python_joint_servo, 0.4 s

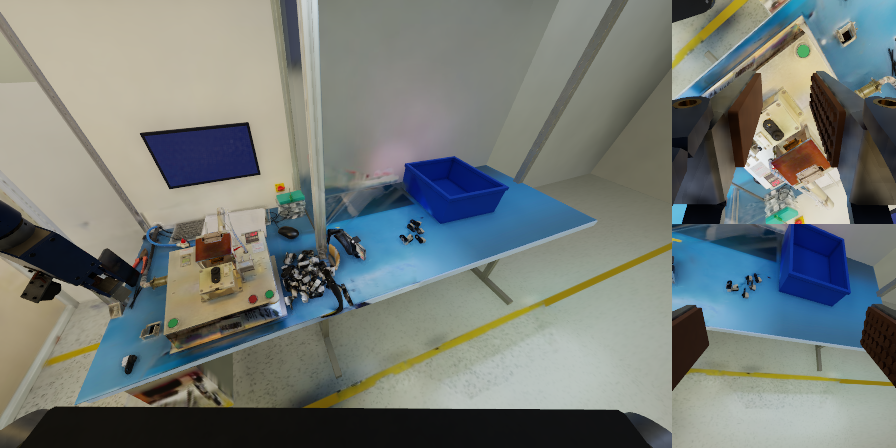R joints -90 13 110 -85 126 1, 329 -503 699, 78 2 -63, 32 -87 38, 75. L joints -40 -12 -137 70 -105 -41, 262 410 401, 23 10 -97, 24 96 16, 27. Torso joints 226. Base. Head 0 39. Camera 19 -1 761, 77 1 -64, 0 -100 0
right.servo_j([-1.574, 0.224, 1.918, -1.479, 2.195, 0.023])
right.gripper.move(0.075)
left.servo_j([-0.703, -0.212, -2.384, 1.215, -1.841, -0.717])
left.gripper.move(0.027)
torso.move(0.226)
base.move(0.000, 0.000, 0.000)
head.move(0.000, 0.685)

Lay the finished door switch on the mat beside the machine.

left.gripper.move(0.029)
base.move(0.019, -0.005, -0.016)
